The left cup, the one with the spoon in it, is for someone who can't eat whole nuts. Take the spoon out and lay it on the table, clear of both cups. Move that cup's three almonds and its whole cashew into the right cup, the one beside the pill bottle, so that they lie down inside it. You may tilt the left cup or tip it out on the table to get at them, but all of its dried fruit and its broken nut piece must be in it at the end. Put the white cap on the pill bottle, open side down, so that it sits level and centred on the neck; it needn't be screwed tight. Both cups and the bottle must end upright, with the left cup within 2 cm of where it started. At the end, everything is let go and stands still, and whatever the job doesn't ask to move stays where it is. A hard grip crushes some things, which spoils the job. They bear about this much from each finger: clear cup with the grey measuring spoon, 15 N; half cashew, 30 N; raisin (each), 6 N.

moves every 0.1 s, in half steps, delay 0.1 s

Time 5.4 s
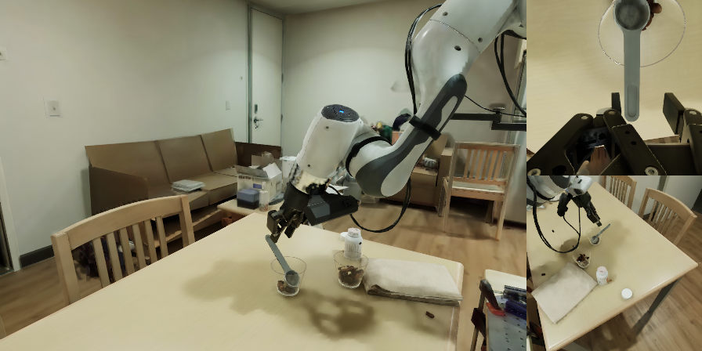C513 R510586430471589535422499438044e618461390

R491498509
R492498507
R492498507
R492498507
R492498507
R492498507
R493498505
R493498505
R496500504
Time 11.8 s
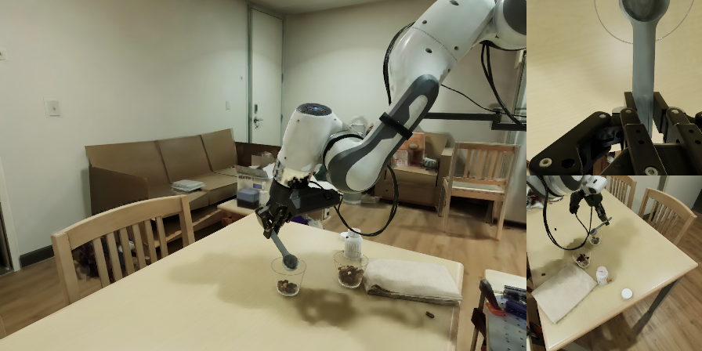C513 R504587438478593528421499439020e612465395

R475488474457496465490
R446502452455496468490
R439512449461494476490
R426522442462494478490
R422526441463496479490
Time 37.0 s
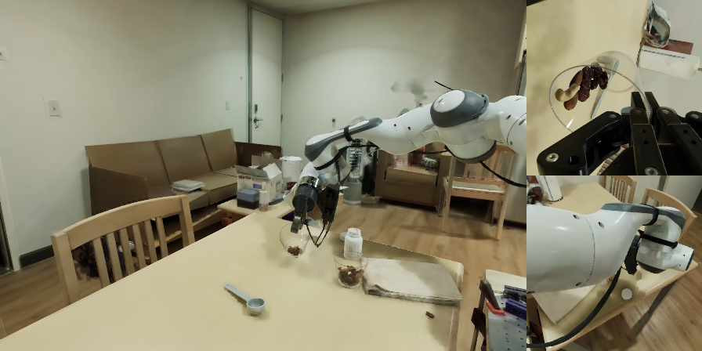C513 R521591455470530409504405468007e628519452

R498544513500504487500
R498544513500504487500
R498544513500504487500
R498544513500504487500
R498544513500504487500
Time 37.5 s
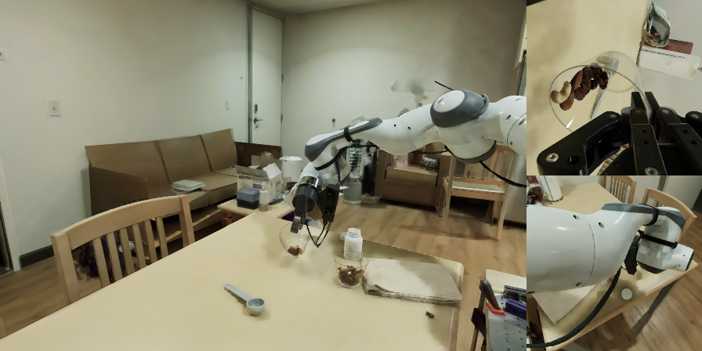C513 R521591455469530410504405468007e628519452

R497538510499504488500
R496526507500504491500
R497514505
R499506506
R499502506
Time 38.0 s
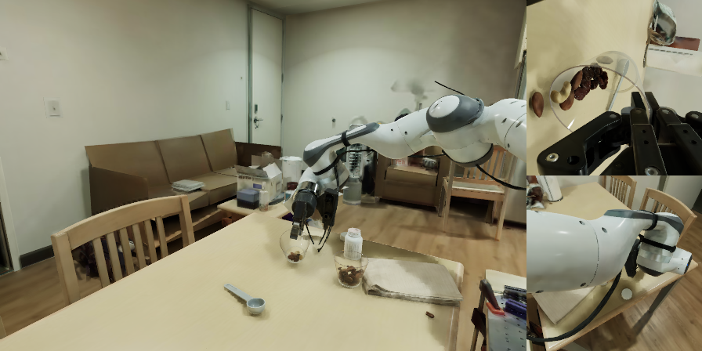C513 R521596456469531410499405468007e626522452

R500502504
hold
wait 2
R501500507491500500500
R503498513480500499500
R501498507482500500500
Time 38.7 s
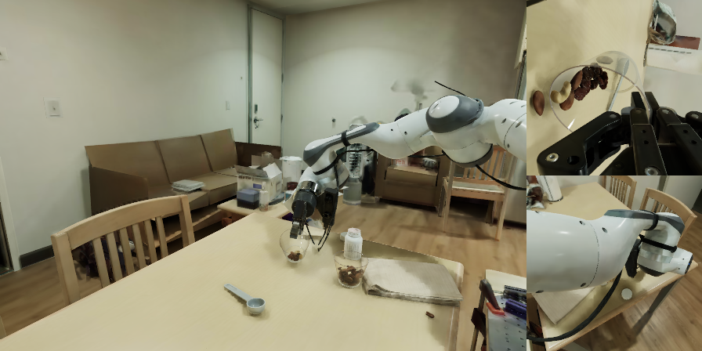C513 R521596456470530409498405469007e626523452

R497502501486502502500
R496506491497502501500
R495502484506500501500
R496498482513500500500
R496500478518500500500
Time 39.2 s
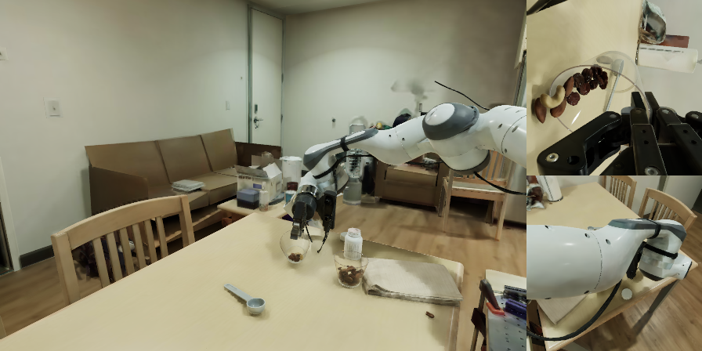C513 R521597456470525408498403474007e625526452

R501498476520500501500
R508498475515500501500
R513498475513498500500
R516500481511500501500
R518502487508500502500
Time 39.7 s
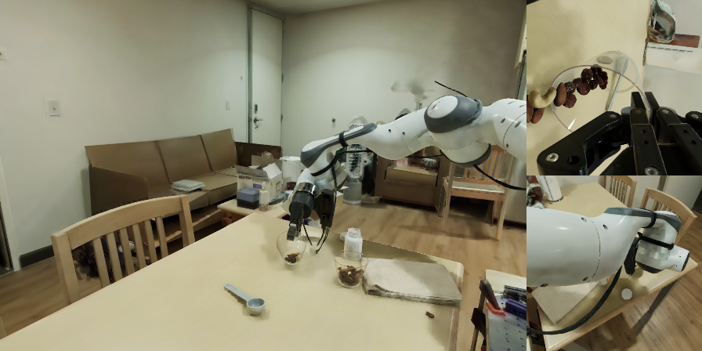C513 R519596453470530410497405469007e625522451

R520504492508500502500
R519504494505500503500
R518502496505500503500
R516502495507500504500
R514502494507500504500
R514502494507500504500
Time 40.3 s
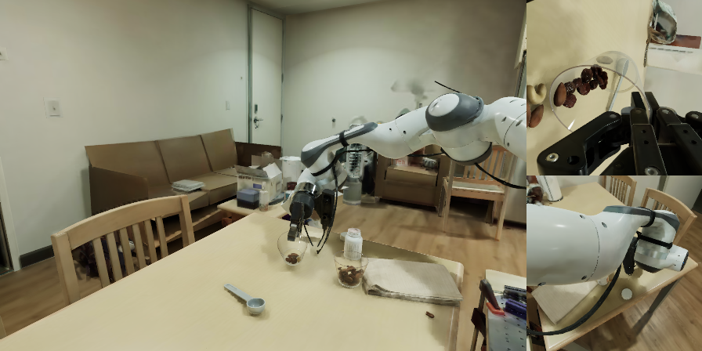C513 R519596453470531410497405469007e625521451

R514502494505500503500
R514502494506500501500
R515500492
R514502489
R511502488
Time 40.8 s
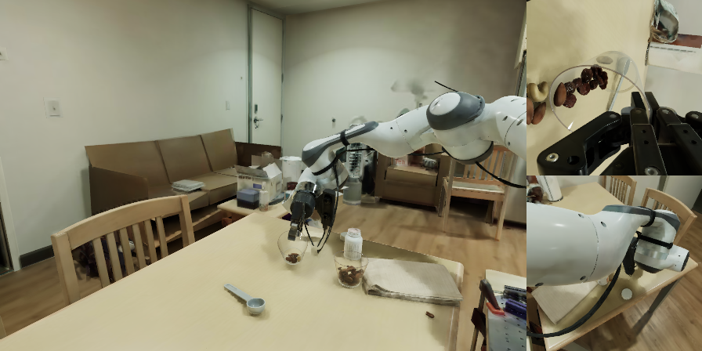C513 R520596454469532410497405468007e626520451

R511504488
R511504488
R510504489
R510504489
R509504491
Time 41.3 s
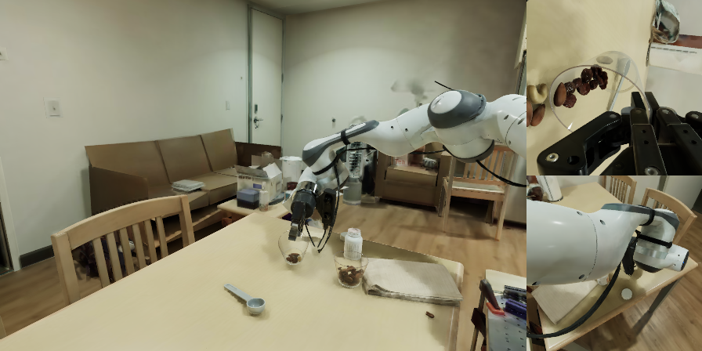C513 R520596453469532411497406467007e626519451

R509504491
R507504490
R507504490
R507504490
R507502490
R506502492
R508502493
R507502495
R507502495
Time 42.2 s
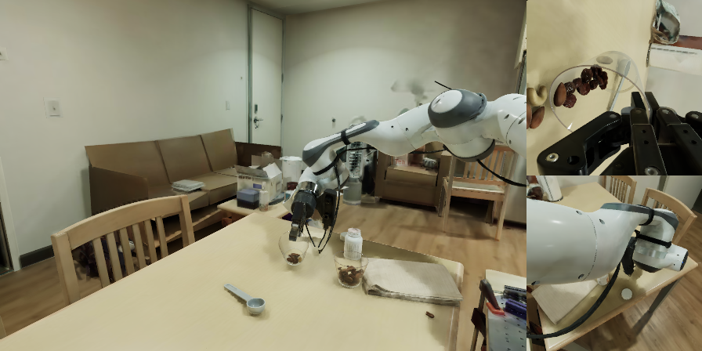C513 R520596453469532411497406467007e626519451

R505502494
R505502494
R505500494495498502500
R505498494486498502500
R504496493479500503500
R501494494471500503500
R496494494476500503500
R496496496480500503500
R493496492492500503500
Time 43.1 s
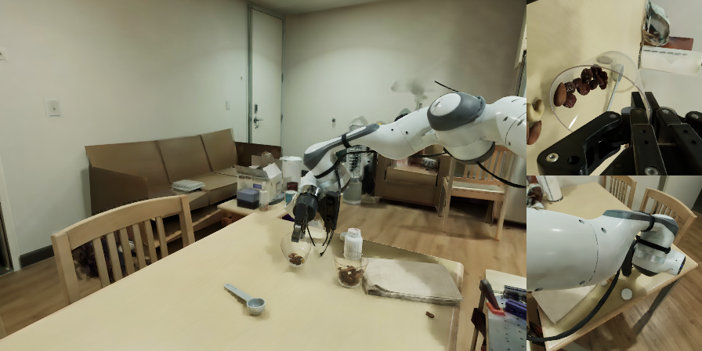C513 R522597451470526408497404473007e627520452

R493494487502500501500
R492494485509500500500
R493496478515500501500
R496496478516500499500
R500494478512498499500
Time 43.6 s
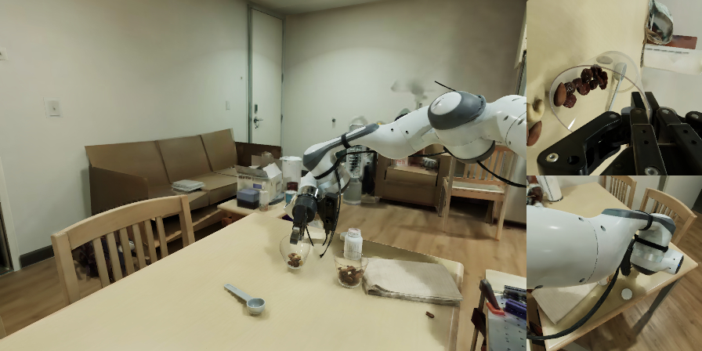C513 R520597450469529410497405470007e627519451

R505494482507498499500
R506496488
R506500492
R505500494
R503500495
